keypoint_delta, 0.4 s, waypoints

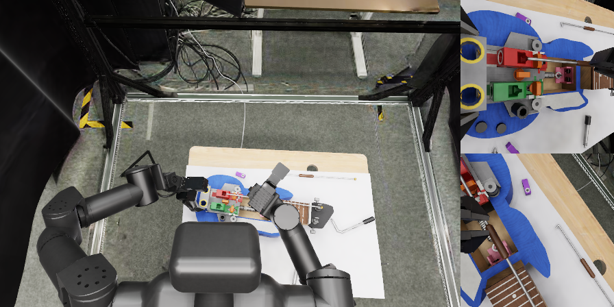R 126 1190 284, 5 97 23, 79 10 -61, 13. L -77 1241 292, 60 79 -8, -14 0 -99, 88. Camera 1364, 2 93 36, 100 -2 0

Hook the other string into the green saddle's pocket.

R597519549492494527501507463 L500500500505500540494500459
